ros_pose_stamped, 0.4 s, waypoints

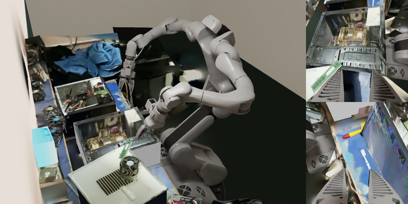R 430 -378 116, 25 22 -94, 92 -36 16, 68. L 492 264 250, 25 -36 -90, -96 -18 -19, 78. Camera 880 1490 1343, -27 -78 -56, -94 33 0
right_pose: {position: {x: 0.4301, y: -0.3779, z: 0.1158}, orientation: {x: -0.808, y: -0.565, z: -0.168, w: 0.020}}
right_gripper: {position: 0.0683}
left_pose: {position: {x: 0.4925, y: 0.2636, z: 0.2499}, orientation: {x: 0.737, y: -0.638, z: 0.216, w: 0.055}}
left_gripper: {position: 0.0778}

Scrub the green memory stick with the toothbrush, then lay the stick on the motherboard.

right_pose: {position: {x: 0.4678, y: -0.4145, z: 0.1039}, orientation: {x: -0.749, y: -0.657, z: -0.081, w: 0.000}}
right_gripper: {position: 0.0571}
left_pose: {position: {x: 0.5494, y: 0.2543, z: 0.2758}, orientation: {x: 0.602, y: -0.792, z: 0.103, w: 0.019}}
left_gripper: {position: 0.0677}
